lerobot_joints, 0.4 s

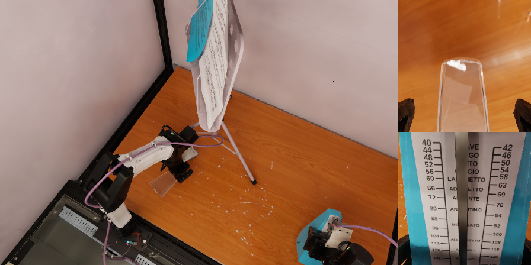R joints -7 55 38 -27 -14 -12, 293 -297 148, 71 17 -69, 21 -98 -3, 73. L joints -11 98 64 -60 0 7, 271 249 51, -6 2 -100, -31 -95 0, 88. Camera 14 -5 1056, 40 22 -89, 49 -87 0
{"right_j1.pos": -7.4, "right_j2.pos": 54.9, "right_j3.pos": 37.5, "right_j4.pos": -27.3, "right_j5.pos": -14.4, "right_j6.pos": -12.4, "right_grip.pos": 82, "left_j1.pos": -11.5, "left_j2.pos": 97.5, "left_j3.pos": 63.8, "left_j4.pos": -59.8, "left_j5.pos": 0.0, "left_j6.pos": 6.7, "left_grip.pos": 99}

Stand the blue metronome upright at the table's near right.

{"right_j1.pos": -19.5, "right_j2.pos": 58.0, "right_j3.pos": 20.3, "right_j4.pos": 16.3, "right_j5.pos": -22.5, "right_j6.pos": -8.2, "right_grip.pos": 36, "left_j1.pos": -11.0, "left_j2.pos": 98.1, "left_j3.pos": 57.2, "left_j4.pos": -47.9, "left_j5.pos": 0.3, "left_j6.pos": 7.7, "left_grip.pos": 100}
